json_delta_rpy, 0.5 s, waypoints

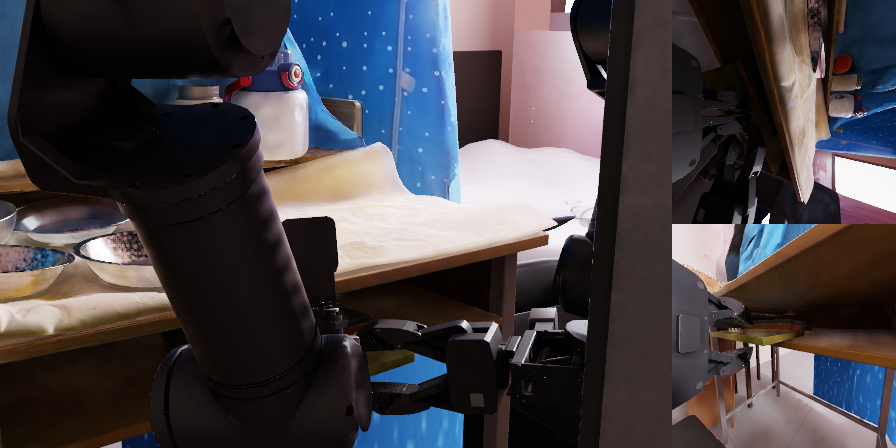R 183 -63 5, 92 37 -14, -13 -6 -99, 40. L 194 -18 26, 67 -67 -31, -70 -72 5, 0. Camera -376 570 363, 66 -72 -23, -74 -68 0

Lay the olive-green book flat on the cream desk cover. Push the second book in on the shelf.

{"right": {"position": {"x": -0.1, "y": 0.2, "z": -0.3}, "rotation": {"roll": 0.4, "pitch": 0.0, "yaw": 0.5}, "grip": 0.00}, "left": {"position": {"x": 7.4, "y": -2.1, "z": 0.2}}}
